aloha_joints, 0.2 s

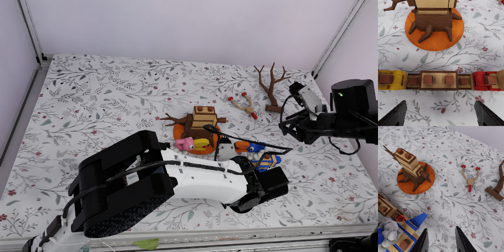R joints 38 74 55 -26 1 -1, 302 -186 194, 60 40 -69, 58 -82 3, 35. L joints -76 121 87 -44 -40 -72, 207 -1 76, 67 -2 -74, -1 -100 2, 86. Camera -122 206 699, 62 -18 -77, -10 -98 15
[-1.335, 2.116, 1.522, -0.768, -0.696, -1.261, 0.90, 0.670, 1.290, 0.966, -0.457, 0.024, -0.014, 0.37]

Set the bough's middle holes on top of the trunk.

[-1.326, 2.122, 1.500, -0.736, -0.737, -1.236, 0.90, 0.670, 1.290, 0.966, -0.457, 0.024, -0.014, 0.37]
